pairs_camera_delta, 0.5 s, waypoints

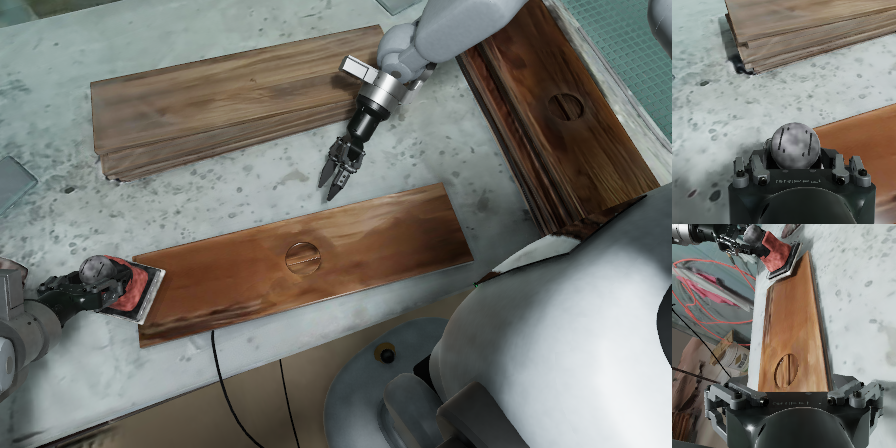R -25 -58 819, -51 85 17, -19 -30 93, 101. L -388 82 732, 3 -26 96, 100 5 -2, 63. Camera 823, 0 -39 -92

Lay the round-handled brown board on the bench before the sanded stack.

R: position x=-1 y=+0 z=+0 rotation rx=-0.4 ry=+0.3 rz=-0.4 grip=+1 | L: position x=+120 y=-13 z=-1 rotation rx=+1.7 ry=+3.5 rz=+8.0 grip=-41
